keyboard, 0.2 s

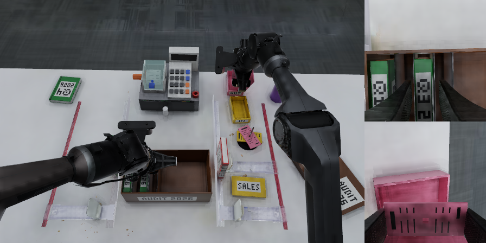R 184 620 583, 3 92 40, 7 -40 91, 73. L -94 612 261, 0 95 30, 100 0 0, 27. Camera 692, 0 84 54, 100 0 0

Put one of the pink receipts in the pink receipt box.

R> f4 x11 L> r12 x1
